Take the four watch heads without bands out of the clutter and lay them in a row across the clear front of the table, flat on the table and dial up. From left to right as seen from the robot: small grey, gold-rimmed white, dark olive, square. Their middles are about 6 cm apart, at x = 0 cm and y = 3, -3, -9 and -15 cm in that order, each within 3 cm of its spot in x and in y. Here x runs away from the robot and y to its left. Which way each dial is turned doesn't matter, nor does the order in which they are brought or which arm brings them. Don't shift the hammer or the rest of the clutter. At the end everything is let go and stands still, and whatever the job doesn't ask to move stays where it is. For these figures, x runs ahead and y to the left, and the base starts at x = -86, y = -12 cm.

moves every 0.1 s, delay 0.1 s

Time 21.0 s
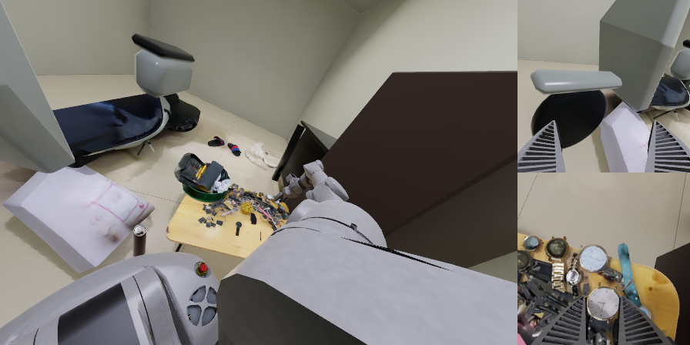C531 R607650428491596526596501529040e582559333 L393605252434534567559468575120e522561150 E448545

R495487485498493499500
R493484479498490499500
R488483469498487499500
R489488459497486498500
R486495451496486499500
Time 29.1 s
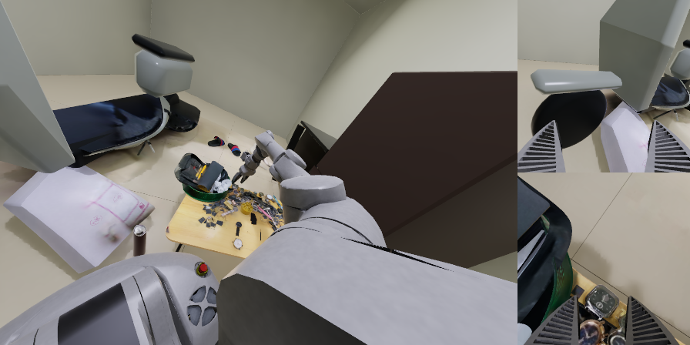C531 R533653441488598517582500557061e547558349 L393605252434534567559468575119e522561150 E448545

R500506499499498499500
R498511499499496499500
R494510501500497501500
R496509501
R499508500
R500507500
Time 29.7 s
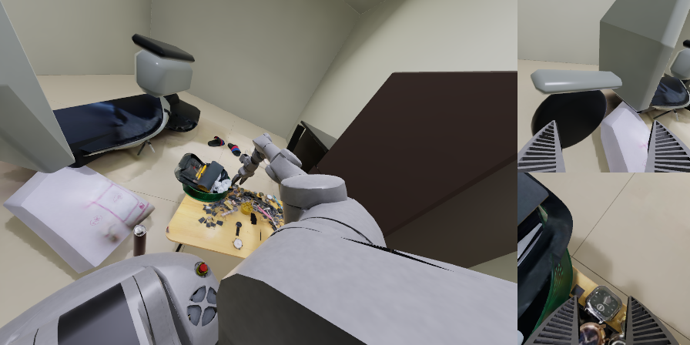C531 R533657440488598515580501559061e544559349 L393605252434534567559468575119e522561150 E448545

R500506500
R499504501
R500504501
R499503501
R499503500
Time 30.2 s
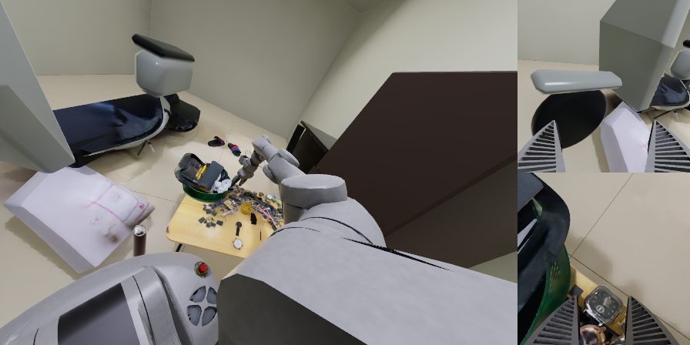C531 R533660440488598515580501559061e542560349 L393605252434534567559468575119e522561150 E448545

R500502501
R500502501
hold
hold
hold
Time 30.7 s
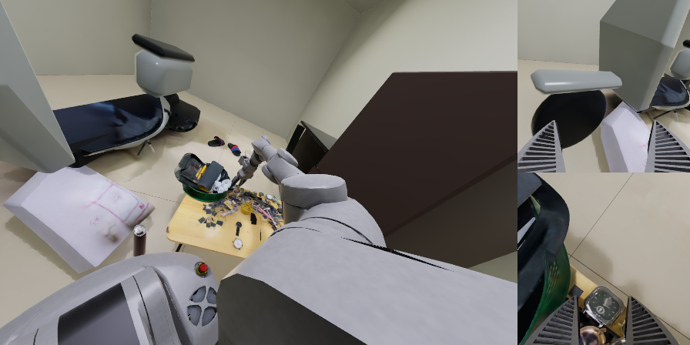C531 R533660440488598515580501560061e541560349 L393605252434534567559468575119e522561150 E448545

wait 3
R500500500500500500495
R500500500500500500495
R500500500500500500494
R500500500500500500494
R500500500500500500494
R500500500500500500494
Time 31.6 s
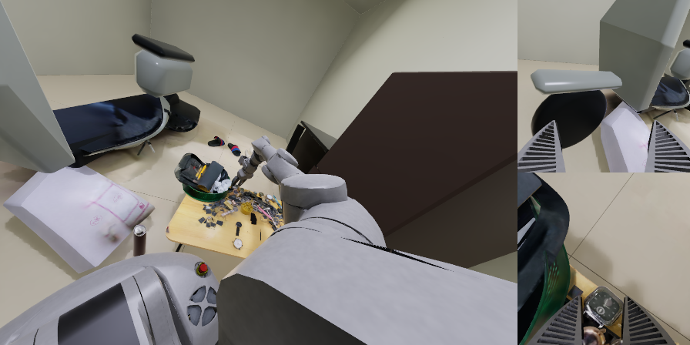C531 R533660440488598515580501560052e541560349 L393605252434534567559468575119e522561150 E448545

R500500500500500500495
R500500500500500500495
R500498500500500500507
R500497500
R501495499
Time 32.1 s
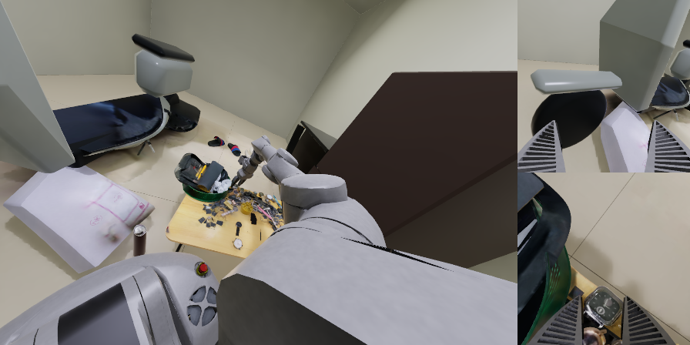C531 R532660440488598515580500560051e542560349 L393605252434534567559468575119e522561150 E448545

R501494499
R502491499
R502488499
R502484499
R503482499
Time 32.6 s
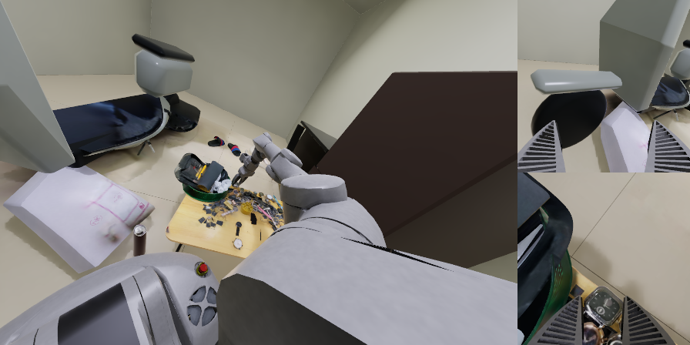C531 R533655441489598515580500560051e545558349 L393605252434534567559468575119e522561150 E448545

R502488499
R500495499
hold
hold
hold
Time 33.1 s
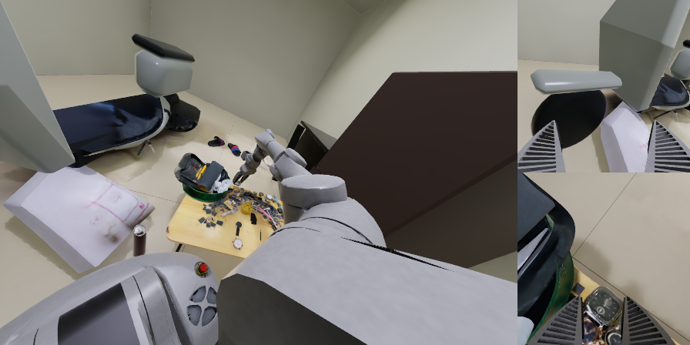C531 R533651440488598515580500560051e548557349 L393605252434534567559468575119e522561150 E448545

hold
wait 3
R502499502502501502500
R504498504505503505500
R512497501507504504500
R519497497508503502500
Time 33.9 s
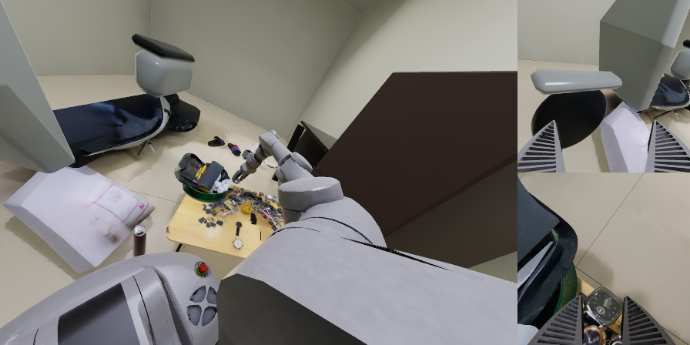C531 R531648443481596522582503557051e555558347 L393605252434534567559468575119e522561150 E448545

R521500491506502500500
R521503486505501499500
R516501482504500500500
R518504478503498499500
R520504472501496499500
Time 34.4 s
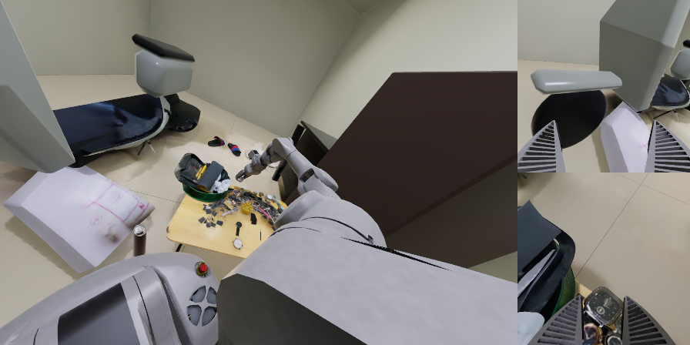C531 R535641441476591534584502554051e576558337 L393605252434534567559468575119e522561150 E448545

R521503468500494499500
R526504459498492498500
R530504453497491498500
R534505444495490498500
R535504440495490499500
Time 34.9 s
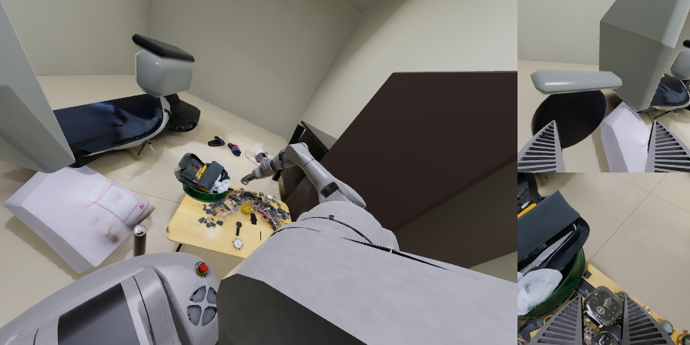C531 R543634427470589534576501565051e592557324 L393605252434534567559468575119e522561150 E448545

R536503438495491498500
R535502439495493498500
R534502441495494497500e532484459
R533502442495495496500e531480458
R531505440496496496500
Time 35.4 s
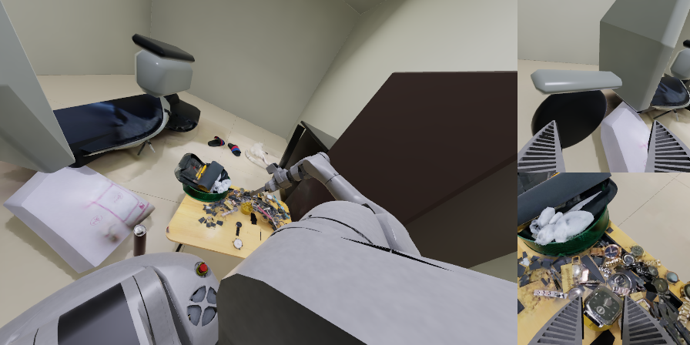C531 R557631400468591524567504574051e608554305 L393605252434534567559468575119e522561150 E448545

R530505440496497496500
R530508443497498495500
R528511444497499495500
R526516446497500495500e513483455
R525520448498501494500e510482457
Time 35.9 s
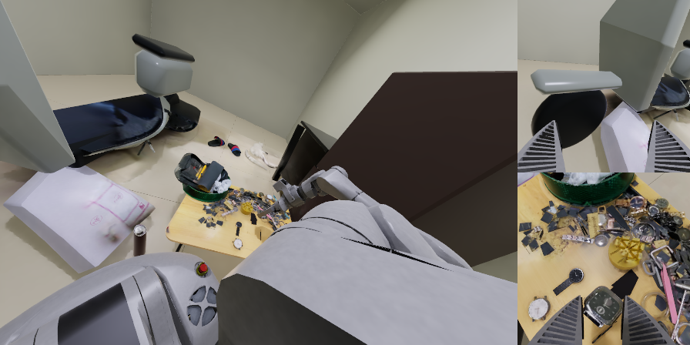C531 R570634372473595517563504577051e618547283 L393605252434534567559468575119e522561150 E448545

R522528448497501494500
R519533449496501495500
R516531460497501495500
R513529468498501496500
R509525478
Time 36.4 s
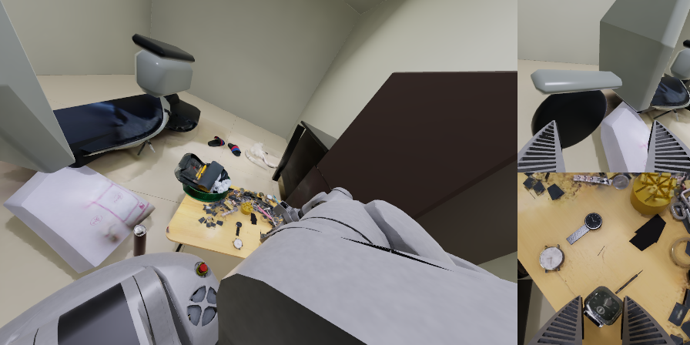C531 R579648349483598513565501576051e620543267 L393605252434534567559468575119e522561150 E448545

R506522485500501498500
R503518493
R499515499e500502503
R500512502e500500505
R499510500
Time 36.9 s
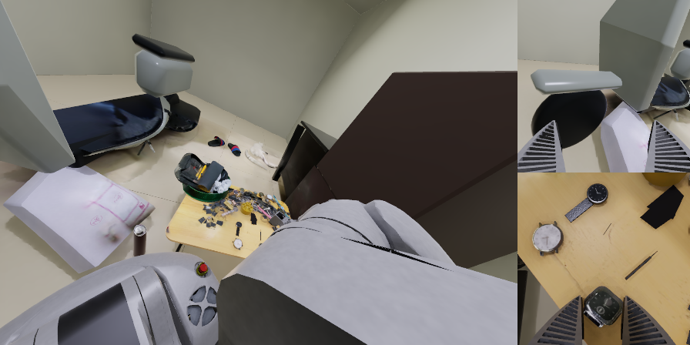C531 R581657344486598513566500575051e619544263 L393605252434534567559468575119e522561150 E448545

R500507498
R499505500
R499503501
R499502501
hold
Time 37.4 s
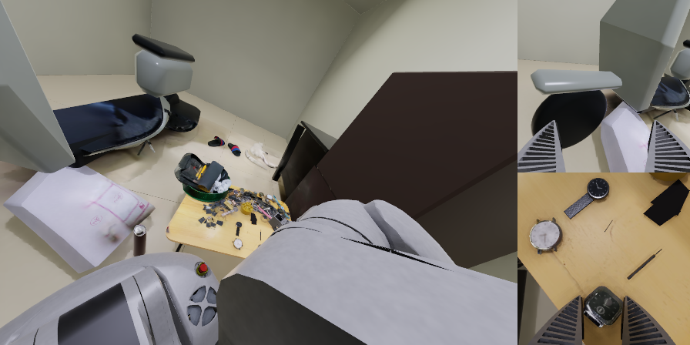C531 R581659343485598513566500575051e619545263 L393605252434534567559468575119e522561150 E448545

hold
hold
hold
R500501500500500500514
R500500500500500500507
hold
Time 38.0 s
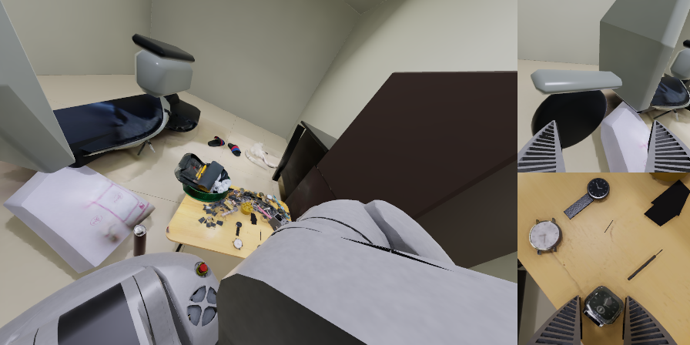C531 R581660344485598513566500575060e619545263 L393605252434534567559468575119e522561150 E448545

hold
hold
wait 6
R500497500
R500493500
R501488499
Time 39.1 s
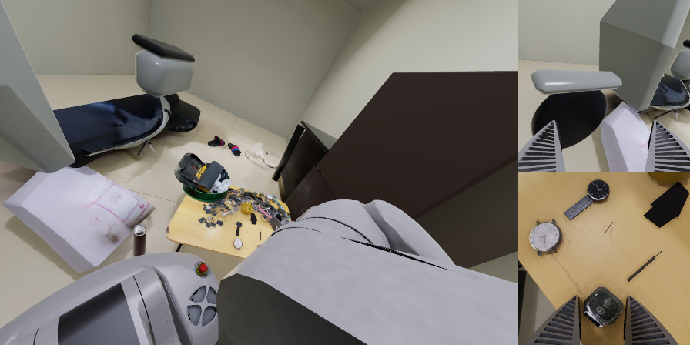C531 R581659344485598513565500576058e619545263 L393605252434534567559468575119e522561150 E448545

R501486497
R498481504500501501495
R495477512501502502495
R490472526504504503494
R485468537507505504495
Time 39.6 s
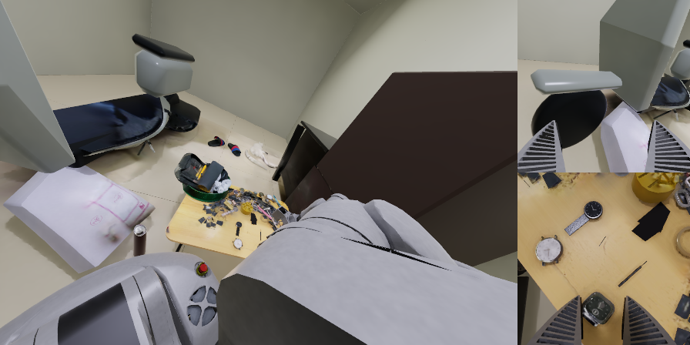C531 R580649349484597516567499574052e619543264 L393605252434534567559468575119e522561150 E448545

R481472546509504505500e499509516
R479477549509504506500e498509520
R479483553509504506500
R478488555508504506500
R477492556507504506500
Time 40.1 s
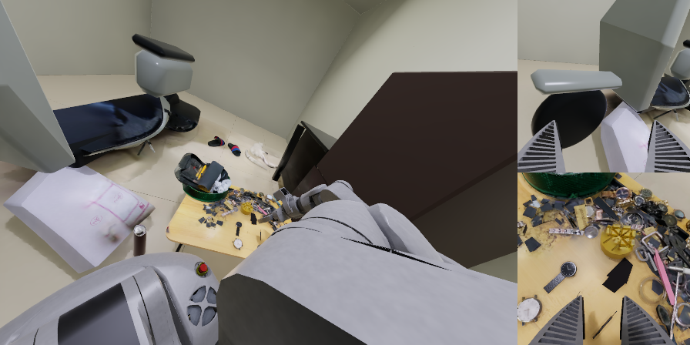C531 R571637372478592531573494568048e618549273 L393605252434534567559468575119e522561150 E448545

R476496555506504506500
R475498555505504506500e489512537
R475498556504504506500e488508540
R476500556503504504500
R475501557502504504500
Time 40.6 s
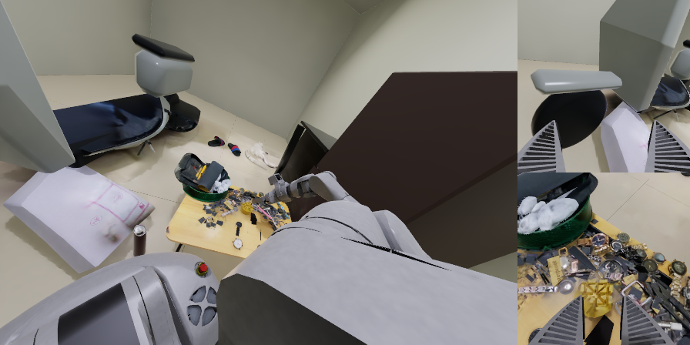C531 R561637399472587541578495562048e612557291 L393605252434534567559468575119e522561150 E448545

R474501557501505503500
R474502558500505502500
R475507556497505500500e466489559
R477510555495506499500e459480563
R482508547495504497500
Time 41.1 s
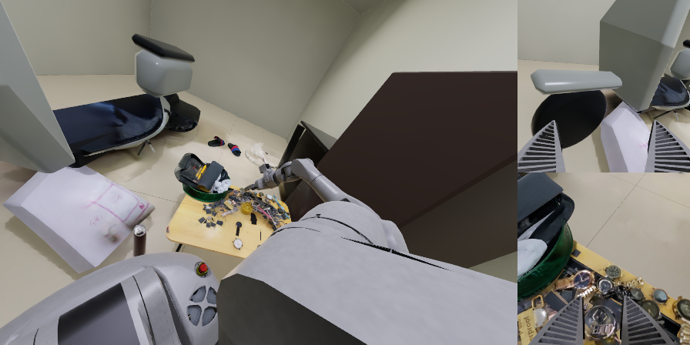C531 R551644424474588539584500555048e599559316 L393605252434534567559468575119e522561150 E448545

R485502542496503498500
R489498535497502499500
R495491536499501498500e465503530
R489488533498500500500e459518528
R486492527495500501500e450522529
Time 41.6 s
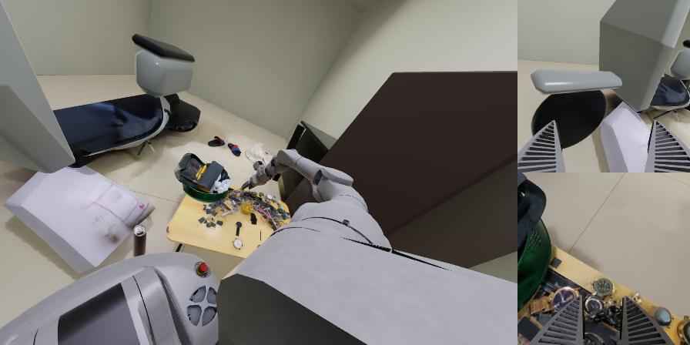C531 R550652435482593531585500552048e583552334 L393605252434534567559468575119e522561150 E448545

R480495520493499501500e441519531
R474495517492498500500e433512533
R473493514492497499500e434504531
R474489513494497498500e438496527
R479485512497499499500e454492519
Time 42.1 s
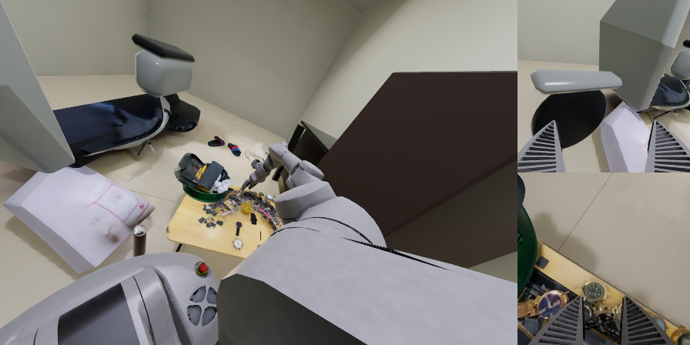C531 R550656439487597519584500555048e563559344 L393605252434534567559468575119e522561150 E448545

R486490507498500499500
R496497502
R494497502
R498499501
hold
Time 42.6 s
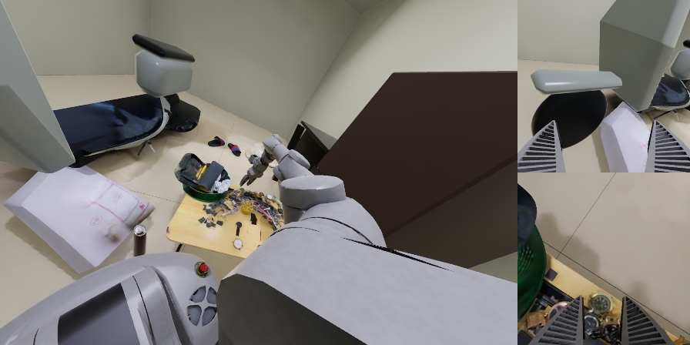C531 R546652441489598516583500555048e551557349 L393605252434534567559468575119e522561150 E448545

hold
R500505499
R499508498
R499511498
R498511498
R499511499
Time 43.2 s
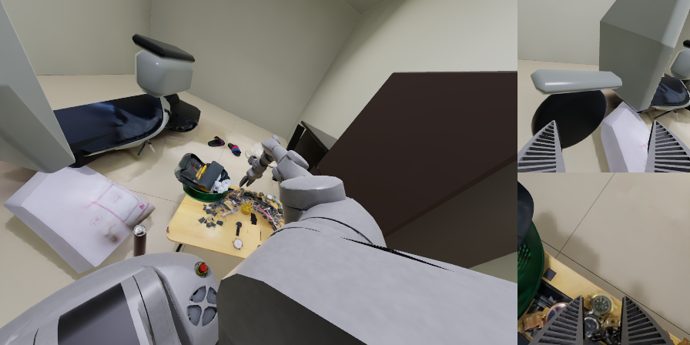C531 R546655441489598516583500556048e550558349 L393605252434534567559468575119e522561150 E448545

R499510499
R500508500
R500507500
R499505500
R499505500
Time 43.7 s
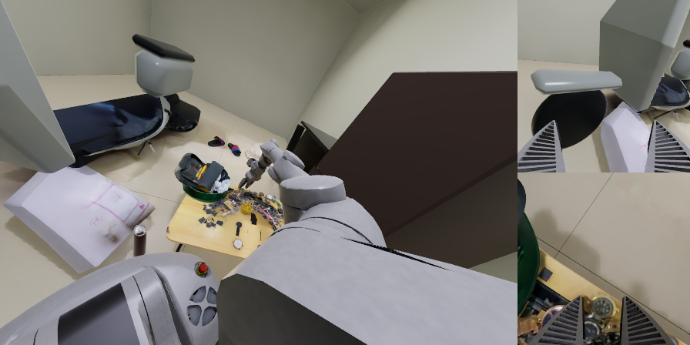C531 R546659441489598516583500555048e547559349 L393605252434534567559468575119e522561150 E448545

R501504500
R500503500
R500503500
R500503500
hold
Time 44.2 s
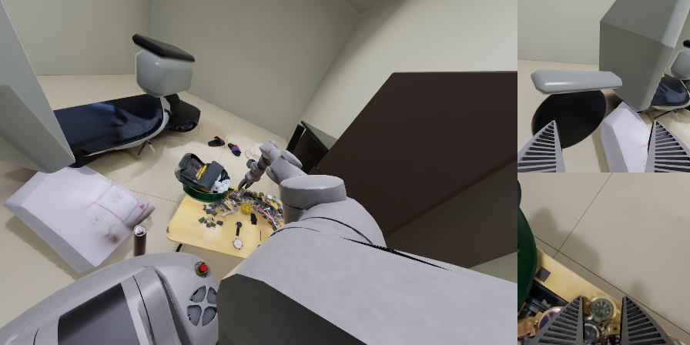C531 R546661441489598516583500555048e545560349 L393605252434534567559468575119e522561150 E448545

hold
hold
hold
R500500500500499500495
R500500500500499500495
R500499500500500500494
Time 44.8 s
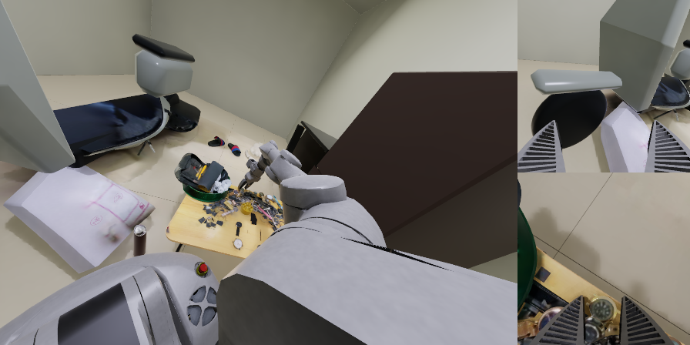C531 R546661441489598516583500556045e544560349 L393605252434534567559468575119e522561150 E448545

R500500500500500500494
R501500499500500500494
R501500499500500500494
R501500499500501500494
R500500499500501500495e496500501
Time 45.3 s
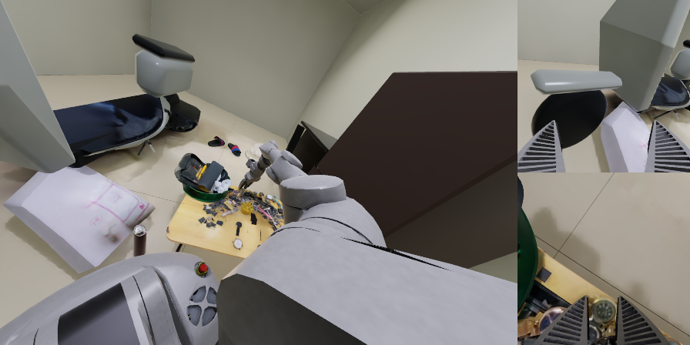C531 R546661441489598516583500556036e545560349 L393605252434534567559468575119e522561150 E448545

R500501499500500500495e496500501
R500504495499499500507
R500497500e504496501
R501494500
R502491502
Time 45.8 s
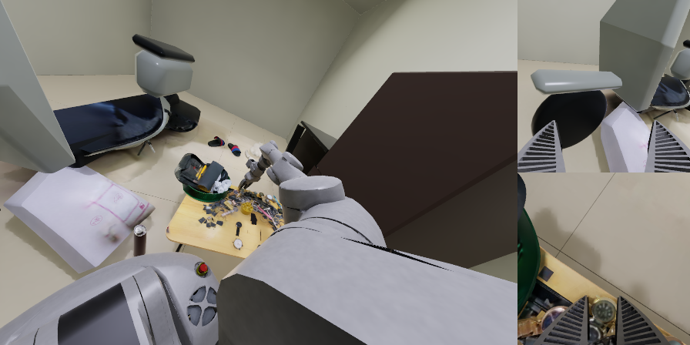C531 R545661440488598516583501556035e546560348 L393605252434534567559468575119e522561150 E448545

R503488502e507495501
R501485503
R502480504
R501477504
R501484504
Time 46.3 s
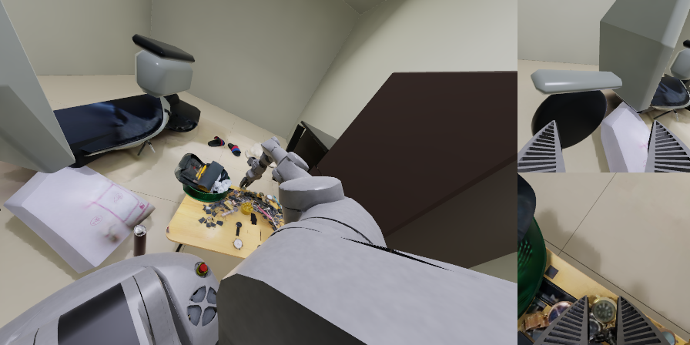C531 R545655440489598515583501556035e551559348 L393605252434534567559468575119e522561150 E448545

R501492504
R500495504
R500495504
R500495504
R500495504
R502498502
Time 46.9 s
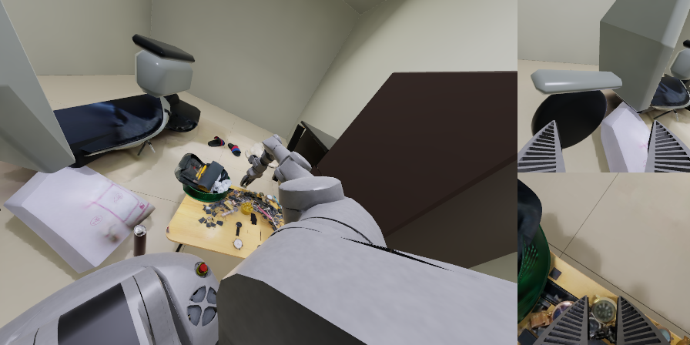C531 R545652440488598516583501556035e552558348 L393605252434534567559468575119e522561150 E448545

R501499501
hold
hold
hold
hold
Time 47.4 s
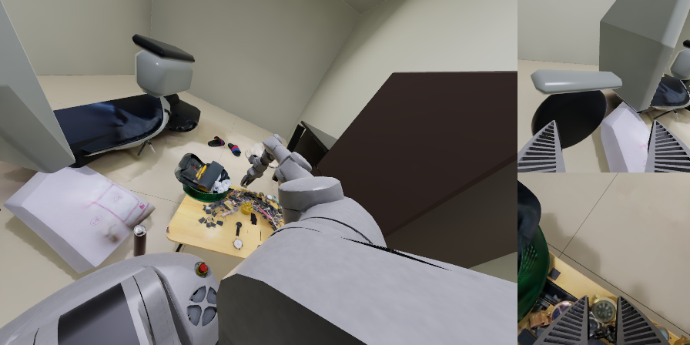C531 R545652440488598516583500556035e553558348 L393605252434534567559468575119e522561150 E448545

hold
R498500501501500501500
R496499501502500503500
R497499498504500504500
R501499496505500504500
R509502492505500501500
R510502491505500500500
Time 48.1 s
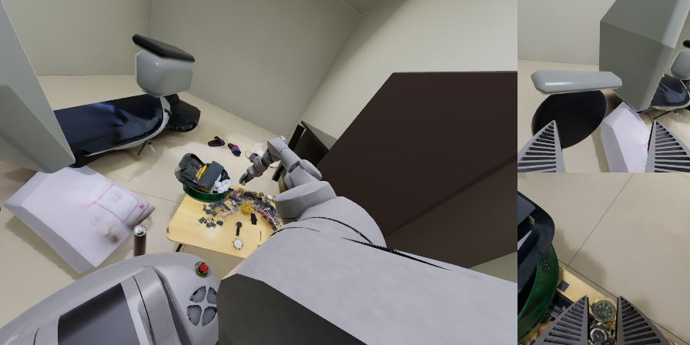C531 R541649442481595524583503555035e563559344 L393605252434534567559468575119e522561150 E448545

R507503488504499499500
R506503487504499499500
R502501486504498499500
R502503483503497498500
R501502481503497499500e520509481
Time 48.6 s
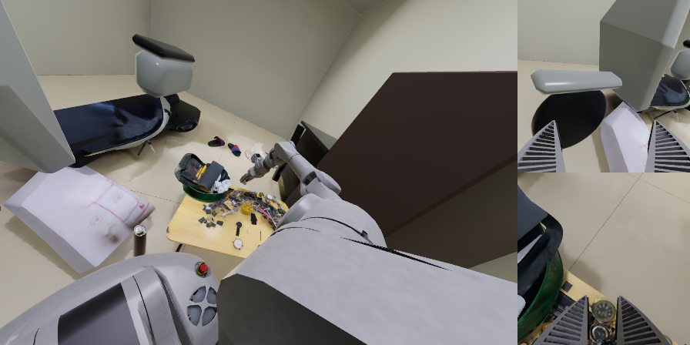C531 R541644440479592534583498556035e578560335 L393605252434534567559468575119e522561150 E448545

R500499480503496500500e520511479
R503502471502495499500
R503499468503494500500
R503499457503492500500
R503500449503491500500
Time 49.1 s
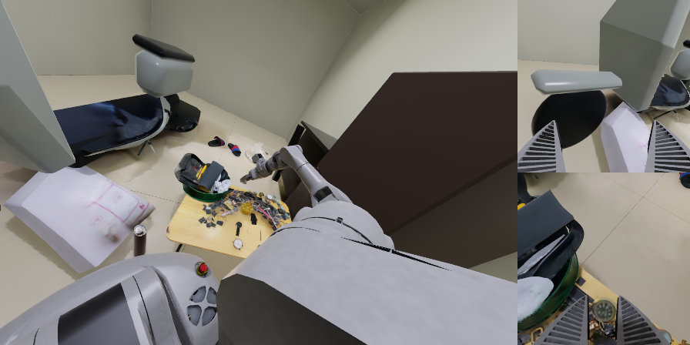C531 R540637432474587541578494562035e589563324 L393605252434534567559468575119e522561150 E448545

R502503440502489499500e538499454
R501504435501488498500e538491454
R500506433499487496500
R499506433497487496500
R499504436496487496500
